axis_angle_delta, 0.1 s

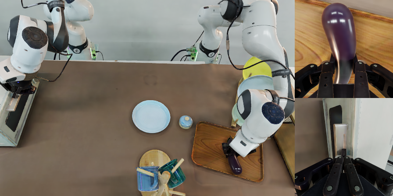R 531 -532 188, 0 -53 -85, 0 -85 53, 0. L 717 367 27, 1 0 -100, -8 -100 0, 31. Camera 1045 -51 890, -59 6 -81, 2 100 6

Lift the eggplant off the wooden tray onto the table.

right position: -0.2 0.0 -0.5; rotation: 0.98 -0.08 0.18 0.2
left position: -1.0 -0.1 2.4; rotation: 0.07 0.97 -0.22 1.0; gripper: 0.0
